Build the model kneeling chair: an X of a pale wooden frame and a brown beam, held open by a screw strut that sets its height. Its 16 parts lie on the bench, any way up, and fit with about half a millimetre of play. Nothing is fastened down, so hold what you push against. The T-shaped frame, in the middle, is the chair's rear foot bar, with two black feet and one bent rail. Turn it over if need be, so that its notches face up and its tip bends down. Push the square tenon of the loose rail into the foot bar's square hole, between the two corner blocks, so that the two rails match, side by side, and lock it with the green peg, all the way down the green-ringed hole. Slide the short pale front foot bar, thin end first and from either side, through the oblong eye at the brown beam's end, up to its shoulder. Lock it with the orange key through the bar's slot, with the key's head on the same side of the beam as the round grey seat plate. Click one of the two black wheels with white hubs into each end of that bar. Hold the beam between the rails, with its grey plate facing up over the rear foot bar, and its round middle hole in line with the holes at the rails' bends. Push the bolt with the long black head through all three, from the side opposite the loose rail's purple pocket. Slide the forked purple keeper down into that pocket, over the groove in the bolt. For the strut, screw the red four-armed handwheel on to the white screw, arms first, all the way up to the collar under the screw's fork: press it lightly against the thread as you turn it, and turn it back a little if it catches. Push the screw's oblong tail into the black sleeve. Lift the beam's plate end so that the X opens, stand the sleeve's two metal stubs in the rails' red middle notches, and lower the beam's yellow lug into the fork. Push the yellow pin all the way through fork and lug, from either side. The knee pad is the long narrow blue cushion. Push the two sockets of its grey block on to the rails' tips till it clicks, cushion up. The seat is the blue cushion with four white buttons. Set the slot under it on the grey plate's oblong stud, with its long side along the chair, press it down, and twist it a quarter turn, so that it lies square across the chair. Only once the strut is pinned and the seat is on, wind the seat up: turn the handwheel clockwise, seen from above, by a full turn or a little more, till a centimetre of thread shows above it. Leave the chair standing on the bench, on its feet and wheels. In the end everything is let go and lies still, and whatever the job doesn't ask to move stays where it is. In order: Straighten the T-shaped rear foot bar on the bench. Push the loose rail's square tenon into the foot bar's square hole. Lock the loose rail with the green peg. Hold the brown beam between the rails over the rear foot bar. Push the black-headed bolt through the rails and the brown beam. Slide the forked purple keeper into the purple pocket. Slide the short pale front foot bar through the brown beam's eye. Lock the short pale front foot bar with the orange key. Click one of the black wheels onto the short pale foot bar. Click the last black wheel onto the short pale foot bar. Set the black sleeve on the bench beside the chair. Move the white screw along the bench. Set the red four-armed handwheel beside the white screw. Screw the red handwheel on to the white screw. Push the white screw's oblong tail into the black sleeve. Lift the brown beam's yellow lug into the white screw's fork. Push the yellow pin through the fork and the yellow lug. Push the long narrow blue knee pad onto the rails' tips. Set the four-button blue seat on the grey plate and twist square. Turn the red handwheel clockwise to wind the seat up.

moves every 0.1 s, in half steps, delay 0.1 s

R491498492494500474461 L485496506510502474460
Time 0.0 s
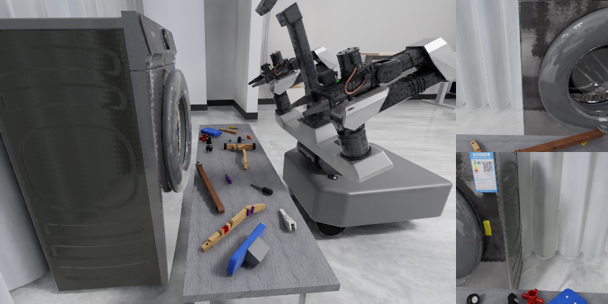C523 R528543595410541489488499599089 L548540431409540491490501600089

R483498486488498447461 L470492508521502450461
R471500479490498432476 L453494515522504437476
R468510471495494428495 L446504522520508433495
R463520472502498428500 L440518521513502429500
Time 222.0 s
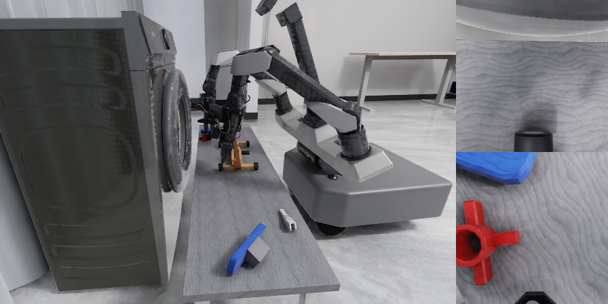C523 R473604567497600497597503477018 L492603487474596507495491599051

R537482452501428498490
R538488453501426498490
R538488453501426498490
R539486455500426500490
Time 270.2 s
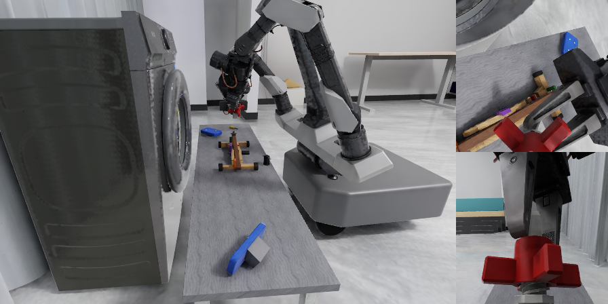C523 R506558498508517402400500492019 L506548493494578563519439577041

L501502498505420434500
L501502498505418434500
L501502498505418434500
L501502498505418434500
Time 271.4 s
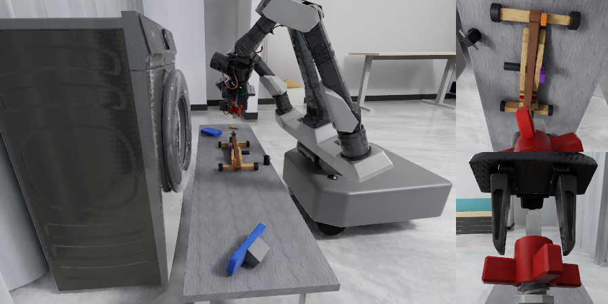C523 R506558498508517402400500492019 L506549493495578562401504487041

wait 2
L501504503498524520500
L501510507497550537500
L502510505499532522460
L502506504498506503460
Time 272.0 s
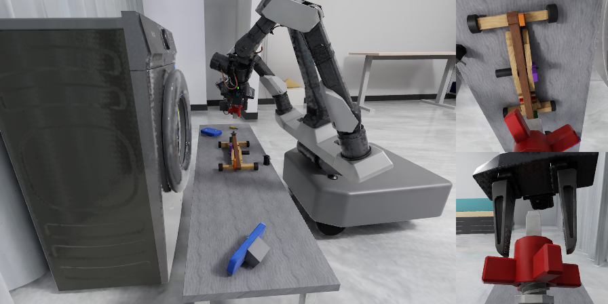C523 R506558498508517402400500492019 L506550493495578563401487508028

L501502503500500500473
L499502502500500500473
L499502502500500500473
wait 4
L499502502497532526490
L497502501496564551490
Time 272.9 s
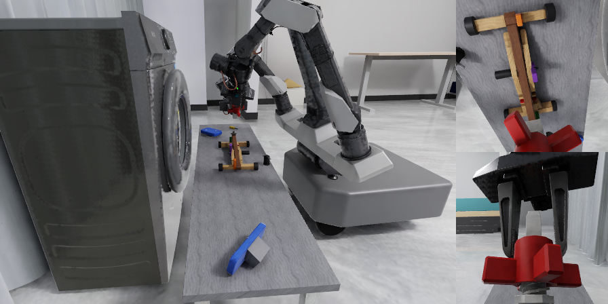C523 R506558498507518402400500492019 L506550493495578562404479519028

L500502500495572557490
L500502500495572557490
L500502500495572557490
L499502502495572557490
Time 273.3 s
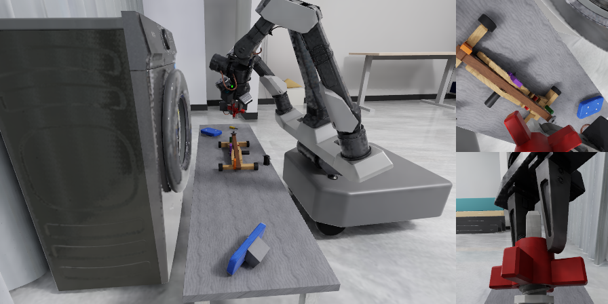C523 R506558498508518402400500492019 L506550493495578562439448560028

L501502503495572557490
L502502501495572557490
L502502501495572557490
L499502502495572557490
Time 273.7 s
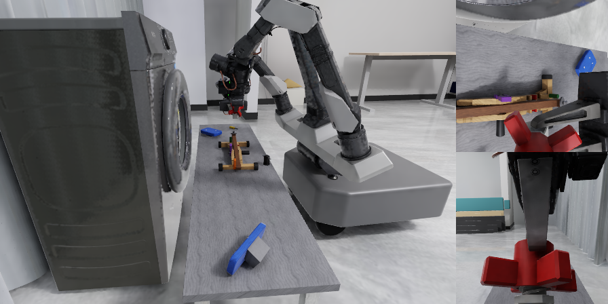C523 R506558498507518402400500492019 L506550494495578563516439577028

L501502503495572557490
L502502501495572557490
L502502501495572557490
L502502501495572557490
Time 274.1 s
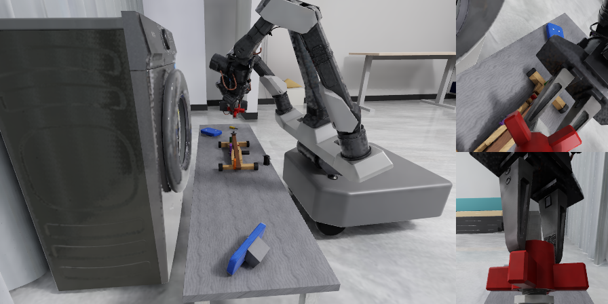C523 R506558498507518402400500492019 L506550494495578563577463552028

L502502501494572559490
L502502501496572560490
L502502501497574558490
L500500500495572557490
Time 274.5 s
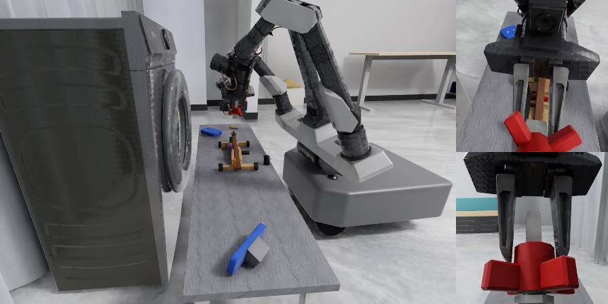C523 R506558498507518402400500493019 L506551494495578563600507500028

L500502500495570557490
L502502501495572557490
L500502500494572559490
L500502500494572559490
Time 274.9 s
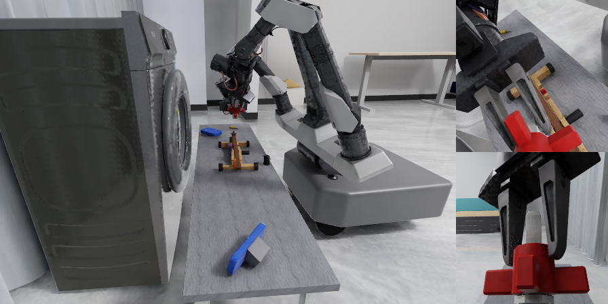C523 R506558498507518402400500493019 L506551494495577563578542455028

L500502500494572559490
L500502500494572559490
L500500500497540533490
L498502499499506506490
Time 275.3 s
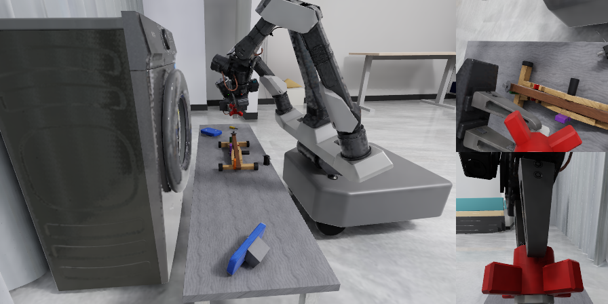C523 R506558498507517402400500492019 L506551494495578563522562425028

hold
hold
L498502499500500500520
L498500499500500500520
L501500498500500500515
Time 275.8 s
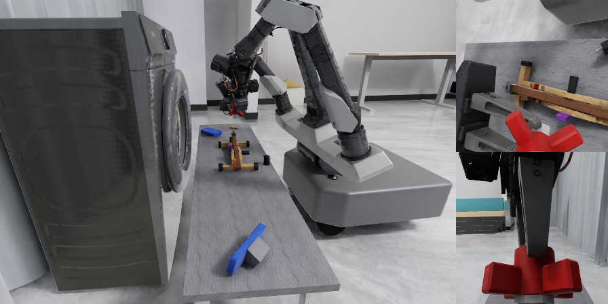C523 R506558498508517402400500492019 L506551495495577563522562425038

R495502502 L501500498
R495502502
R496502502
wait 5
L502476480
L503452463
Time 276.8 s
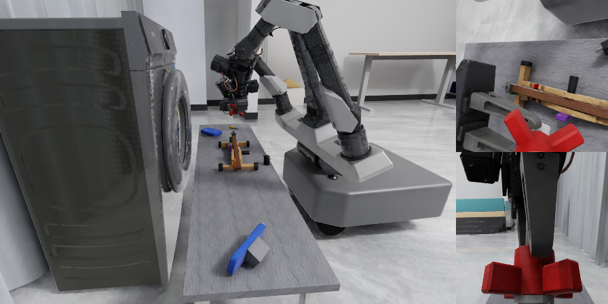C523 R506558498508517402400500492019 L507551493496578562523561424046

L506448465498490495489
L515460474496480486489
L536508505490464469494
L553546532484450459500
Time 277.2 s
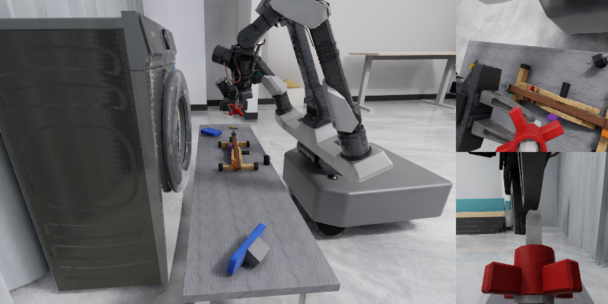C523 R506558498508517402400500492019 L509544488495581559544555429036

L571562545484448459500
L576560541486444464500
L574560535485442469500
L572564531485442469500
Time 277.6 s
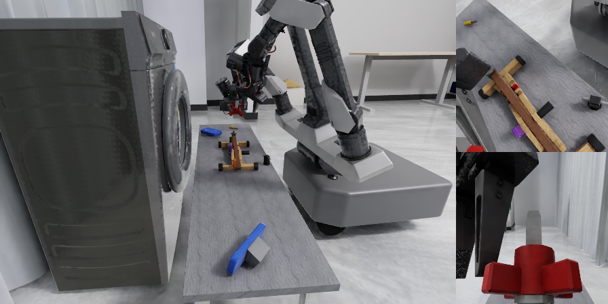C523 R506558498508517402400500492019 L521556495493588547584530455036

L566572530487440470500
L562578528486440472500
L553584523487438474500
L546588519487436479500
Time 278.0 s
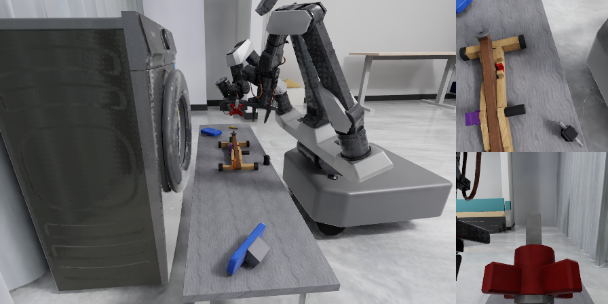C523 R506558498508517402400500492019 L531571501491593536600509501036

L547590510488434481500
L549588503490434485500
L546588496492446491500
L540588495492458493500
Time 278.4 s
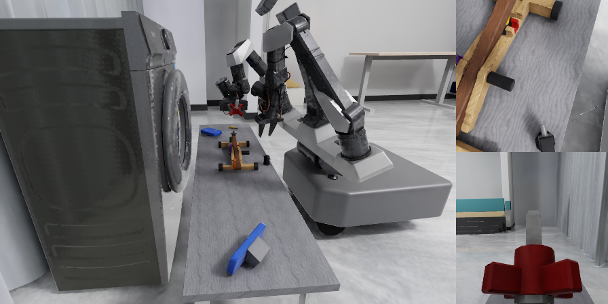C523 R506558498508517402400500492019 L538585502486595526590501545036

L526556494496478495500
L515522497
hold
hold
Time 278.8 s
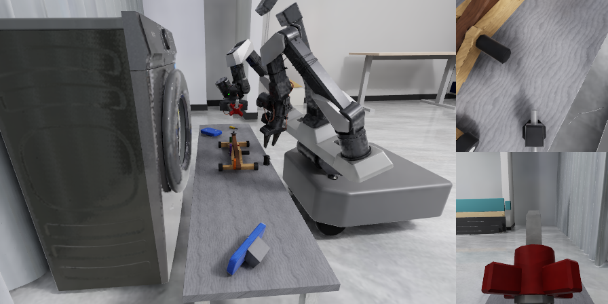C523 R506558498508517402400500492019 L542595501485597521582500557036

hold
hold
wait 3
L495526504498500499500
L492546507497498498500
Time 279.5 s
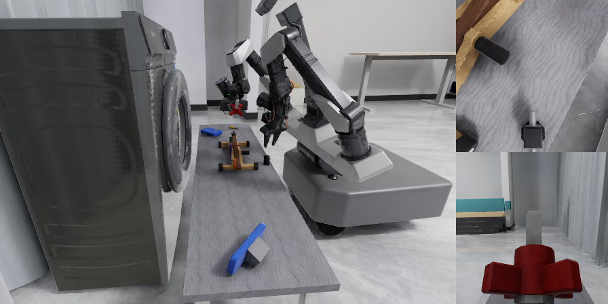C523 R506558498508517402400500492019 L542595502485596522582500557036

L494554503495498497500
L495544504
L494534506
L495530504
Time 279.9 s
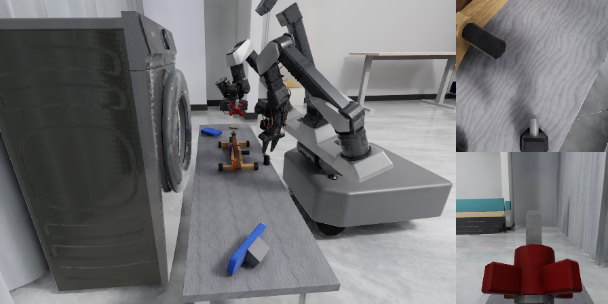C523 R506558498508517402400500492019 L541604503486597520582500557036

L496524502
L499518502498498499500
L498514503
L495516504
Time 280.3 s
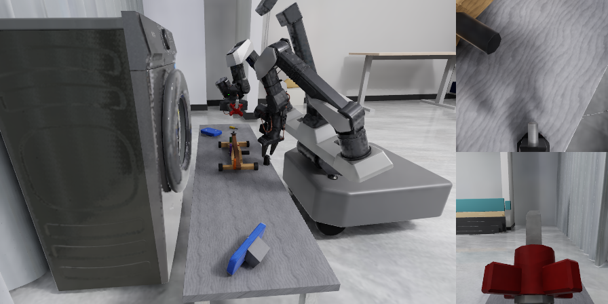C523 R506558498508517402400500492019 L541607503486597520582500557036

L496518502
L496518502
L497512501
L497506501
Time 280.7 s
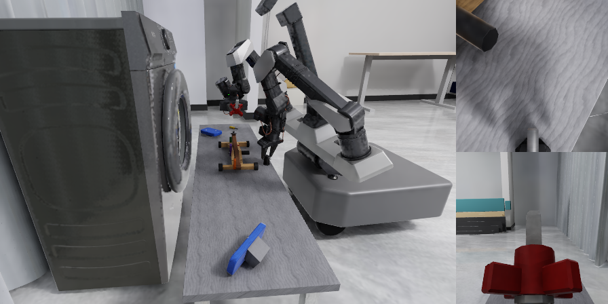C523 R506558498508517402400500492019 L540609504486597519581500558036

L497504501
L497502501
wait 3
L500502500500500500464
L500502500500500500464
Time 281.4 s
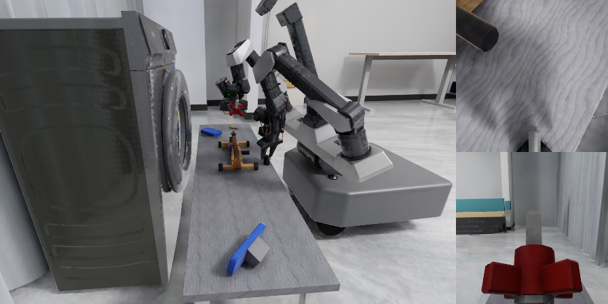C523 R506558498508517402400500492019 L540610504486597519581500558020

L500500500500500500480
L500500500501500498484
L500500500500500500484
L500500500500500500484
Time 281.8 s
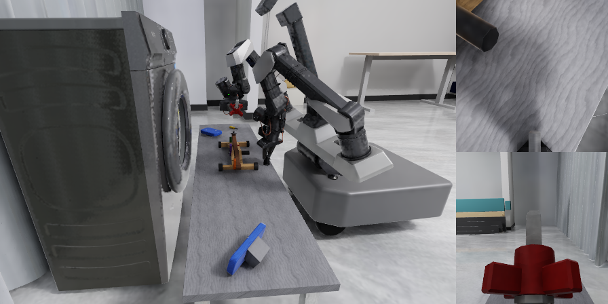C523 R506558498508517402400500492019 L540610504486597520581500558017

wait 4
R504526534513498505490 L499472502500504500490
R508552571526494508490 L499442502503508499490
R516558594531494502490 L489424512512532502490
R522548595529492502490 L480424519520552505490
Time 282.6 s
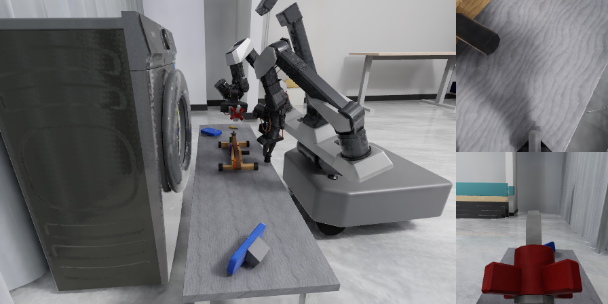C523 R507566509510531405401496488019 L540602505489597524588498547017

R532536594525490500490 L478438515523558508490
R536530594522492498490 L474450513523560513490
R546522593520490497490 L475454511525560517490
R553520592519490495490 L473452510526558519490
